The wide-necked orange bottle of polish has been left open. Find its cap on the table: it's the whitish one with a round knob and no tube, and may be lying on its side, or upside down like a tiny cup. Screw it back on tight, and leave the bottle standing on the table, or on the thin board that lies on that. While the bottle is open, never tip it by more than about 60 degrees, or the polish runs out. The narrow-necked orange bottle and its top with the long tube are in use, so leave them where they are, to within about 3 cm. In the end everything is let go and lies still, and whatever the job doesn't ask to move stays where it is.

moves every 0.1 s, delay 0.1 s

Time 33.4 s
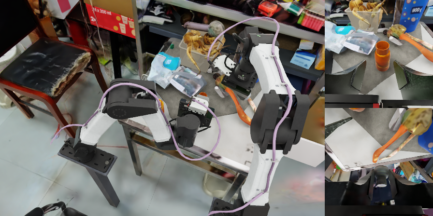C554 R573680392497598519550485585037 L536700396534502594594504466073

L513499512500502495500
L512498512500502495500
L512497512500502496500
L511496511500502496500
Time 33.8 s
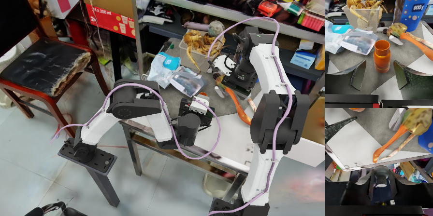C554 R573680392497598519550485585037 L537702398535502594594504465073

L510496510500502496494
L510496509500502496494
L510496509500502496493
L509495508500501496500
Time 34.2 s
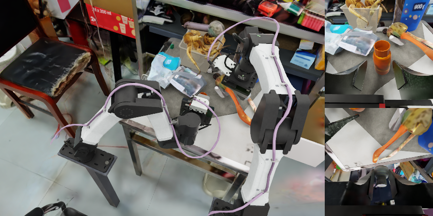C554 R573680392497598519550485585037 L538703400535502594594504465067

L509494507500501496500
L509493506500501496500
L508493506500501496500
L508494506500501496500
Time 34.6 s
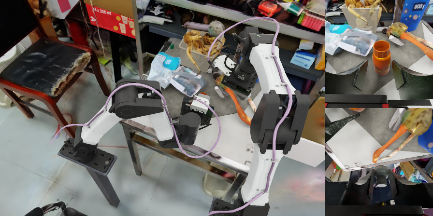C554 R573680392497598519550485585037 L538703400535502594594504465064

L506495505500501497495
L504497504500501498495
L502499501
hold
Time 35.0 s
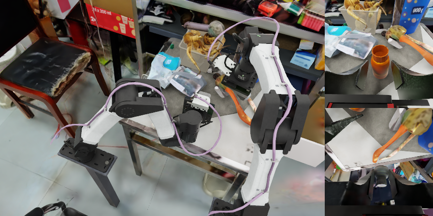C554 R573680392497598519550485585037 L540702402536501593593502464060

hold
hold
L500500500500500499495
L500500500500500499495
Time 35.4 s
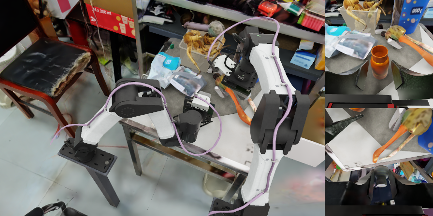C554 R573680392497598519550485585037 L540702402536501593593501464059

hold
hold
hold
hold
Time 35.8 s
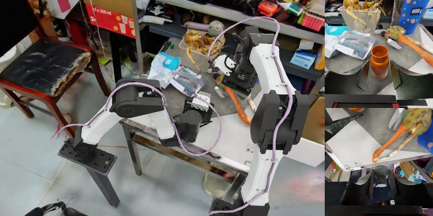C554 R573680392497598519550485585037 L540702401536500593593501464055

L500500500500500500460
L500500500500500500460
L500500500500500501460
L500500500500500501460
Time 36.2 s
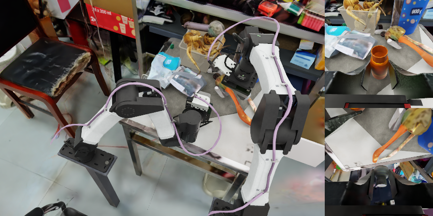C554 R573680392497598519550485585037 L540702401536500593593500464044

L500500500500500501460
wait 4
L500486499
L500471499
L510468488
L519466477
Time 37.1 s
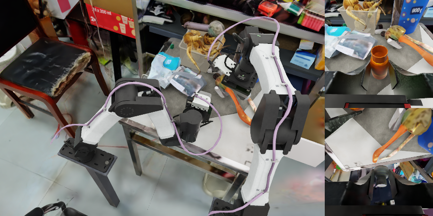C554 R573680392497598519550485585037 L540701401536502593593503464044

L520469477500499496490
L521477468500499496490
L520484467500498497490
L522488466500497497490
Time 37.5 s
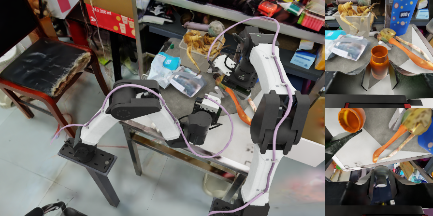C554 R573680392497598519550485585037 L548696395538501592592503462044

L521505466500497498490
L518523468500497501490
L507525479500496503490
L500517489500496502490
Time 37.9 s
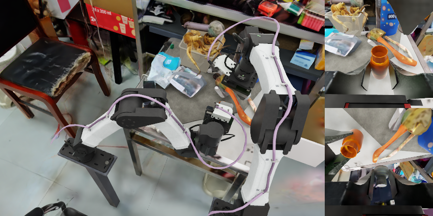C554 R573680392497598519550485585037 L557697385539500592592501461044

L496506495500496499490
R492502496497497499490 L498503497499497497490
R485503492494493498490 L498506497499497498490
R476505487491489497490 L498507496500498498490
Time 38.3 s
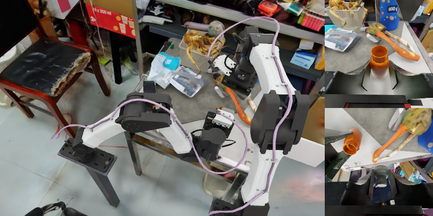C554 R573680393497598519549485586037 L557701384538501593593503462044

R470506481487485497490 L498507496500498498490
R470508478485484496490 L498505496500498498490
R475508478485486496490 L499503496500498498490
R483509482487488495490 L499504496
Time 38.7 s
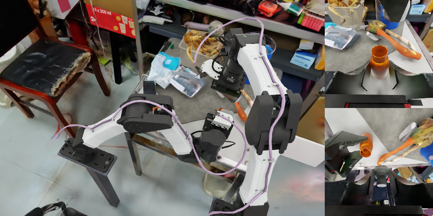C554 R562680389496599511537491593037 L556703384537501593593502463044

R488511486489492496490 L498503496
R491513489491495496490 L498503496
R493515490492497497490 L497503496
R494517490492497497490 L498503496
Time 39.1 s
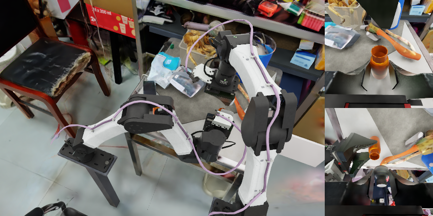C554 R557681386496600507529494595037 L557703384537501593593502463044

R495517490492498497490 L497503496
R494515492494499497490 L498503496
R494514493495499497490 L498503496
R494514494495499497490 L498503497
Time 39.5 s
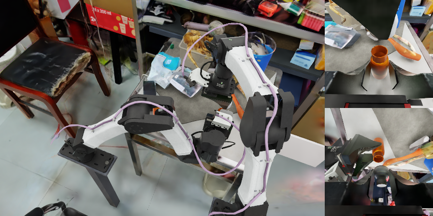C554 R555683383497600503527498596037 L556703384536500593593500464044

R496510497497500498490 L499503498
R498508500498501498490 L499503498
R500507500498501498490 L500503499
R500507500 L500503499
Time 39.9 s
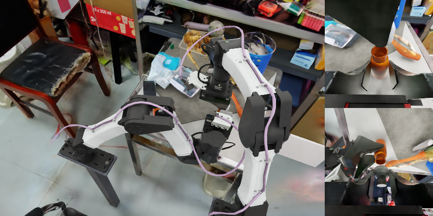C554 R554685382498600501526500597037 L556703383535500594594500465044

R500507500 L500503500
R500507500 L500503499
R500507500 L500502500
R500506501 L500503499
R500506501 L500502500
R500506501 L500502500
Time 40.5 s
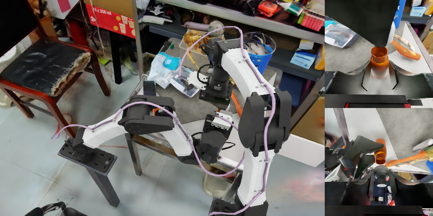C554 R554685382499600501526500596037 L556703383535500594594500465044

R500505501 L500502500
L500502500
L500502500
L500502500
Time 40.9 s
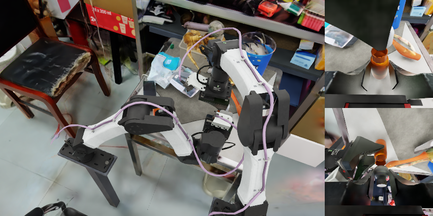C554 R554686382499600499526501596037 L556703383535500594594500465044

L499502500
R499503499500500500504 L499502500
R498506499 L499502500
R498509498 L499502500
R499508498 L499502500
R500507499 L499502500
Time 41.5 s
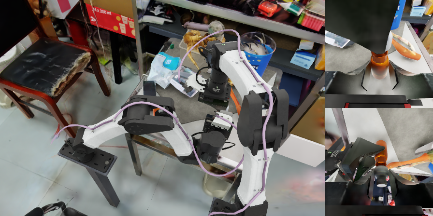C554 R553688382499600499526502596037 L556703383535500594594500465044

R500505500 L499502500
R500505500 L499502500
R500505500 L499502500
R500506499 L499502500
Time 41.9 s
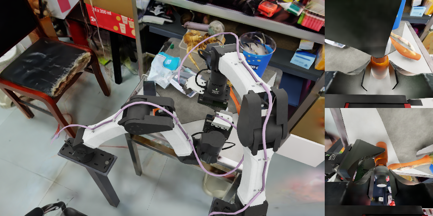C554 R553690382499600499526502596037 L556703383535500594594500465044

R500507499 L499502500
R500509499
R500510500
R500512500
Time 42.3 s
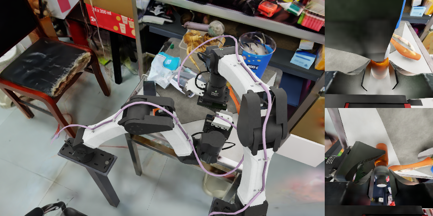C554 R553693382500600498526502596037 L556703383535500594594500465044

R500512500
R500509500
R500508499
R501508499500517501500
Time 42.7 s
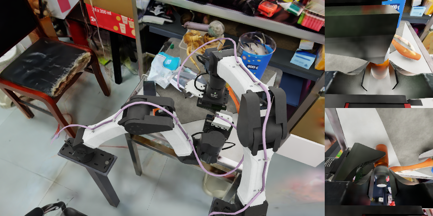C554 R553695382501600499526501596037 L556703383535500593593500465044

R501508500500533501500
R502509501500546502500
R501508502499553502500
R500508502499547503500
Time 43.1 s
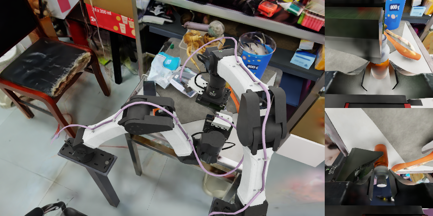C554 R554695382502600501551498586037 L556703383535500593593500465044

R500508501498540502500
R500509500498526502500
R499508500498516502500
R499508499498509502500
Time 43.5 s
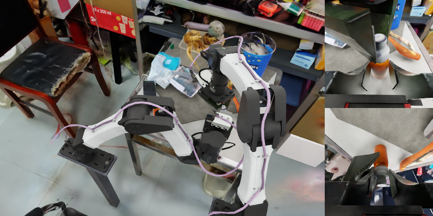C554 R554695383502600502577497564037 L556703383535500593593500465044

R499508499498506502500
R499508499497504502500
R499508499497503502500
R499508499497502502500
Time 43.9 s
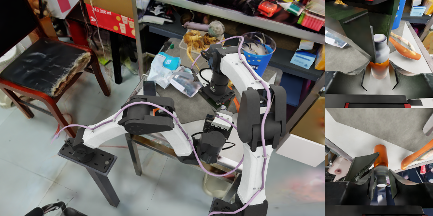C554 R554695383502600502580497560037 L556703383535500593593500465044

R499508499497502502500
R499508499497502502500
R499508499498501502500
R499508499497501502500
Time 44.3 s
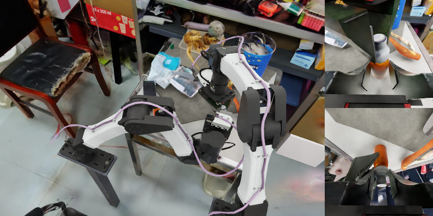C554 R554695383502600502580497559037 L556703383536500593593500464044

R499508499497501502500
R499508499497501502500
R500508500498521503500
R501508500498542503500
R502508500498558503500
R503508500498567503500
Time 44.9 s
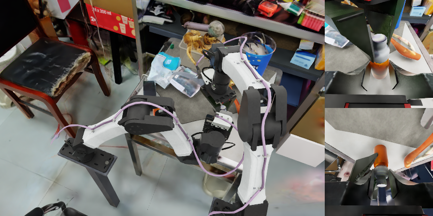C554 R555695383502600502591497541037 L556703383536500593593500464044

R503508499498570503500
R503508498497572502500
R502507497498572502500
R501505497498572502500
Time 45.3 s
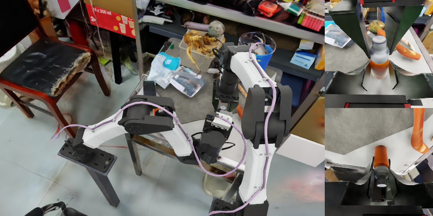C554 R556696383501600501597499475037 L556703383536500593593500464044

R500502496499572501500
R500502495500573501500
R499501495500573500500
R500501495500573500500
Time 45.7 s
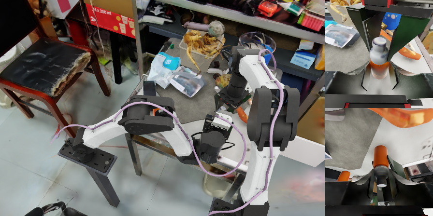C554 R558697382501600499557499418037 L556703383536500593593500464044

R499501495499573500500
R499501495500573500500
R498501496500561500500
R498501497500550501500
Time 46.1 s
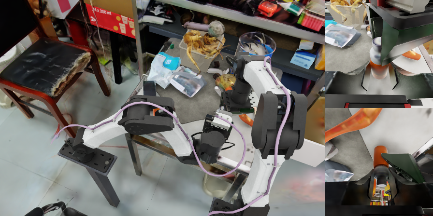C554 R558697381501600499492499400037 L556703383536500593593499464044

R498501498499533500500
R498500499500522500500
R498500499500514500500
R499500499500511501500
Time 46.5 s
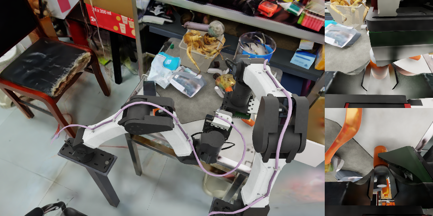C554 R558697380501600498466498406037 L556703383536500593593499464044

R499500499501509501500
R499500499501508500500
R499500499501508500500
R499500499501507500500
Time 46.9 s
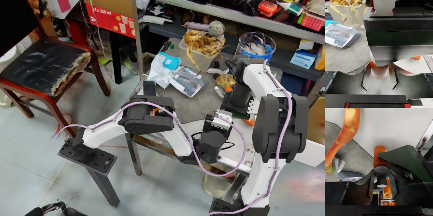C554 R558697380501600498463498407037 L556703383536500593593499464044

R499500499501507500500
R499500499501507500500
R499500499501506500500
R499500499501506500500
R499500499501506500500
R499500499501506500514
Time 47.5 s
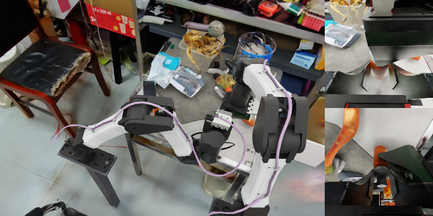C554 R558697380501600497462498407037 L556703383536500593593499464044

R499500499501506500512
R499499499501504500508
R499495500
R499494499
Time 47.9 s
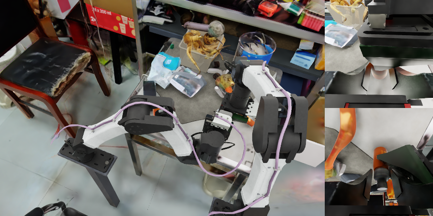C554 R558698380501600497456498410048 L556703383536500593593499464044

R499494499
R500492500501482501500
R500490501501466501500
R501490503501453501500
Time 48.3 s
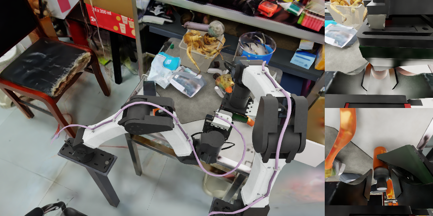C554 R557698380501600497461498408048 L556703383536500593593499464044

R501493503500446500500
R501500498497442500500
R502504496496440499500
R503503496496449499500
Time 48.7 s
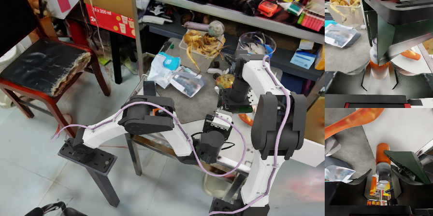C554 R557695382501600502508502400048 L556703383536500593593499464044

R503502496496458499500
R503502496496472500500
R502502495496482500500
R502502494495489500500
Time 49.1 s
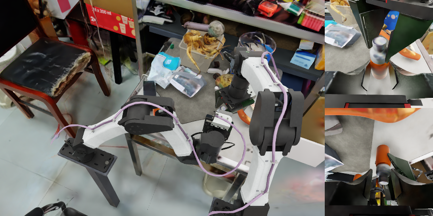C554 R557695383501600503542502409048 L556703383536500593593499464044

R501502495495493500500
R501502496495495500500
R501502496496496500500
R501503496496497500500
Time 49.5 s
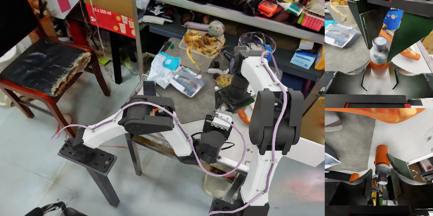C554 R557695383501600502547501412048 L556703383536500593593499464044

R500502496497498500500
hold
hold
R500499500500500500494
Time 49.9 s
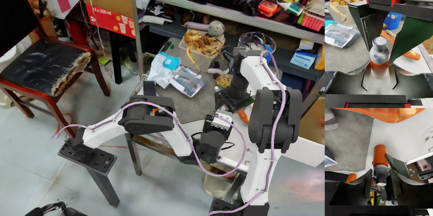C554 R557696381501600499549498413048 L556703383536500593593499464044

R500499501501501500494
R500500501501501500488
R500500501501501500488
R500500500500501500488
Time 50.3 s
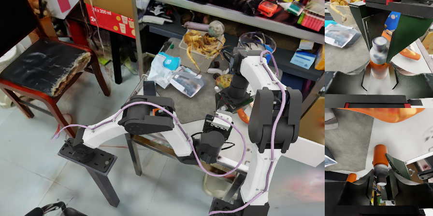C554 R557696382501600499550499413039 L556703383536500593593499464044

R501500500500501500488
R501500500500501500494
R501500500500501500494
R501500499500519500494
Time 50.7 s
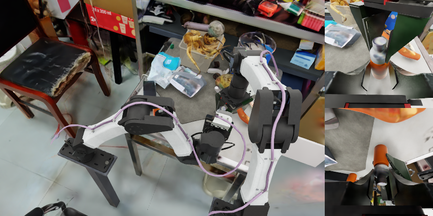C554 R557696382501600499550499413037 L556703383536500593593499464044

R501500498500538500504
R500501497500555500500
R499501497500567500500
R501501498500560500500
